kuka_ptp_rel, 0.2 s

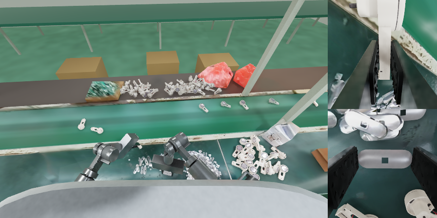R joints 125 -106 -126 -57 9 94 52, 339 -21 54, 0 0 -100, -22 -97 0, 52. L joints -85 -99 116 -98 0 61 -62, 504 175 87, 47 -38 -79, 47 -65 59, 10. Torso joints 300. Base. Camera 60 1 942, 66 0 -75, -1 -100 0

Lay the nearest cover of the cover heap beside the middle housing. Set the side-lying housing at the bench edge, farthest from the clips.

R: PTP_REL {A1 -0.05, A2 -0.31, A3 -0.43, A4 0.19, A5 0.02, A6 -0.02, A7 0.47}
R: GRIP(41.2)
L: PTP_REL {A1 9.12, A2 -1.44, A3 3.22, A4 -7.52, A5 8.56, A6 -0.47, A7 -5.43}
L: GRIP(4.1)
